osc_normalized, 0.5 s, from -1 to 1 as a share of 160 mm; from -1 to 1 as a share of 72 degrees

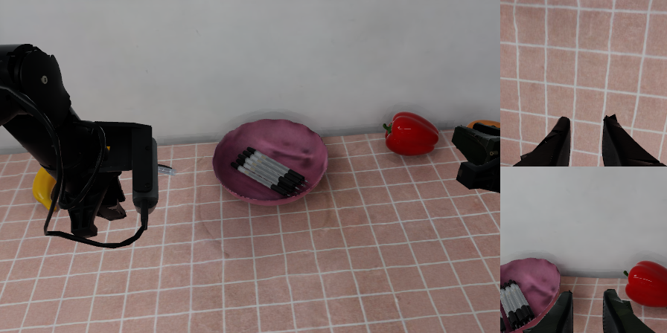R 381 -210 225, 92 31 -24, 27 -95 -16, 17. L 364 220 156, 19 -6 -98, -98 -12 -19, 19. Camera 22 23 557, 70 4 -71, -1 -100 -7

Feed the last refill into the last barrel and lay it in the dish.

done
